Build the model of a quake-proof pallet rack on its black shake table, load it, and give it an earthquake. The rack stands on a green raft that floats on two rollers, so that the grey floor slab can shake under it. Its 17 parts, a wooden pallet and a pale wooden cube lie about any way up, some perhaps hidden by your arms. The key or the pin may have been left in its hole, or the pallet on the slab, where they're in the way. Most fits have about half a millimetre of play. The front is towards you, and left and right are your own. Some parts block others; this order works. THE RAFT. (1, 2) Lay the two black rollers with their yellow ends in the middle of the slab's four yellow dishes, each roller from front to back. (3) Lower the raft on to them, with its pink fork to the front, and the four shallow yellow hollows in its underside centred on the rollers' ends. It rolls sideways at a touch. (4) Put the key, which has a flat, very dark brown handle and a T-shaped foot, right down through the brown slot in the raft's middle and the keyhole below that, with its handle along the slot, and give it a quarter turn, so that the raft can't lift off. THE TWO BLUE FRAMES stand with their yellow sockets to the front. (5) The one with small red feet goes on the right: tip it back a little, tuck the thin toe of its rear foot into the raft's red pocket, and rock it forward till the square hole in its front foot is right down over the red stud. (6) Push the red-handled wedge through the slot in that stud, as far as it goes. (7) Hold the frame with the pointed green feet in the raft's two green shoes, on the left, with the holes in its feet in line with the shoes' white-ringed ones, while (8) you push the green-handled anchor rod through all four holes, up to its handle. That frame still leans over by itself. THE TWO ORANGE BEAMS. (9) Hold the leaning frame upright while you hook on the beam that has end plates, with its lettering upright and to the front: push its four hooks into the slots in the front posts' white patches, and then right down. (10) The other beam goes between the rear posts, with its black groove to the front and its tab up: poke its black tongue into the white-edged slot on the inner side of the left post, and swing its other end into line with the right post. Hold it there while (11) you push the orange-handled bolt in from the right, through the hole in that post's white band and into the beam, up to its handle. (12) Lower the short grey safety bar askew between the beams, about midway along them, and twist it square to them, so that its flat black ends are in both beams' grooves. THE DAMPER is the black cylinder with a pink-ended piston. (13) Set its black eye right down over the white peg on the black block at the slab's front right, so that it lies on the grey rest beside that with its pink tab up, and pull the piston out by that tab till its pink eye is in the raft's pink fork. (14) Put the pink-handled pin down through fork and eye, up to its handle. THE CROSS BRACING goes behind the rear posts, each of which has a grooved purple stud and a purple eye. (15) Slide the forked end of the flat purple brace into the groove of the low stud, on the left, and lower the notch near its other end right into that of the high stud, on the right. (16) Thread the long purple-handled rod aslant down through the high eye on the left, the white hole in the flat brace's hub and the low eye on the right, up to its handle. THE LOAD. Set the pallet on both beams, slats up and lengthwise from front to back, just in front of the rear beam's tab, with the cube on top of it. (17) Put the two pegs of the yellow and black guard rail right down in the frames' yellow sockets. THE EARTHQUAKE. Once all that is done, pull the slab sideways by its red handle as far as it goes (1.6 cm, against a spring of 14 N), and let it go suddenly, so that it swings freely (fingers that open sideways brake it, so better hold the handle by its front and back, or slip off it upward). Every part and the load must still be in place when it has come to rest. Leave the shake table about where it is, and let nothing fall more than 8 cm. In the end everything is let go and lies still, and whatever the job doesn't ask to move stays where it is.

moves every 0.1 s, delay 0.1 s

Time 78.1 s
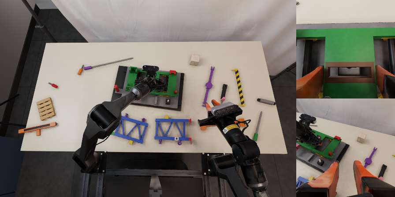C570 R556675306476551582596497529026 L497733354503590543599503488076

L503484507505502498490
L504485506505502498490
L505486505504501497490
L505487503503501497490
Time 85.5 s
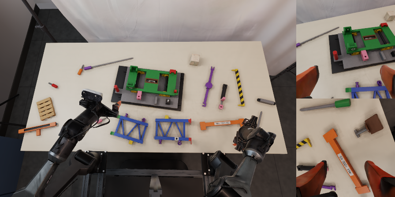C570 R603717283518595525448531421066 L449684313525566571595498469098

R513531469496549518500 L479480481513498500500
R510528471497545516500 L485483487511498499500
R507526473498541514500 L489484491510498499500
R504523477499535512500 L493489496507499499500
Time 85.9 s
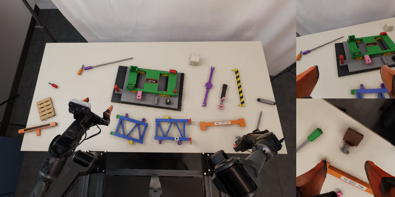C570 R609726274511598515410517459066 L443678307525555580595500470098

R501521480499530510500 L496492499505499499500
R499516486500521507500 L498494501503500500500
R497513490500514505500 L500494501503500499500
R495509494500507504500 L500494501503500499500
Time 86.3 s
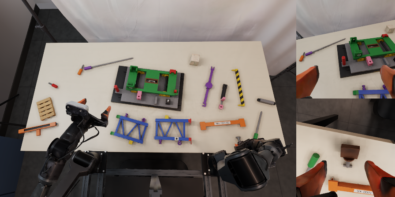C570 R612731269508599512401510488066 L442677306524553581596501471098

R493507496499504504500 L500494501503500499500
R492506496499502504500 L500495501
R491505497499501504500 L500496501
R491505497499501503500 L500498501
